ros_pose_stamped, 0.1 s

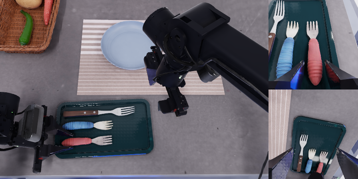R 279 -74 147, -2 18 -98, -97 -23 -2, 69. L 209 152 22, 3 -82 -58, -100 -4 1, 32. Camera 0 3 699, 47 -4 -88, -3 -100 3
right_pose: {position: {x: 0.2789, y: -0.0742, z: 0.1473}, orientation: {x: -0.783, y: 0.615, z: 0.067, w: 0.066}}
right_gripper: {position: 0.0692}
left_pose: {position: {x: 0.2089, y: 0.1522, z: 0.0221}, orientation: {x: 0.642, y: -0.613, z: 0.328, w: 0.323}}
left_gripper: {position: 0.0323}

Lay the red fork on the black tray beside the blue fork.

right_pose: {position: {x: 0.2790, y: -0.0742, z: 0.1473}, orientation: {x: -0.783, y: 0.615, z: 0.067, w: 0.066}}
right_gripper: {position: 0.0699}
left_pose: {position: {x: 0.2091, y: 0.1536, z: 0.0221}, orientation: {x: 0.643, y: -0.612, z: 0.328, w: 0.323}}
left_gripper: {position: 0.0372}
